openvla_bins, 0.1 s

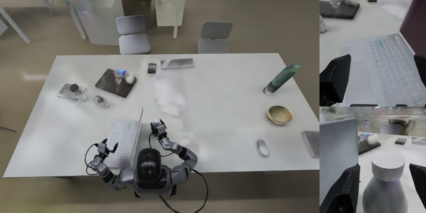R -26 108 1049, -40 -77 50, 91 -34 21, 60. L -330 242 1044, 32 -65 69, 95 25 -20, 80. Camera 1189, 1 -50 -87

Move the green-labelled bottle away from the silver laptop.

128 128 128 128 128 128 193 128 128 128 128 128 128 255
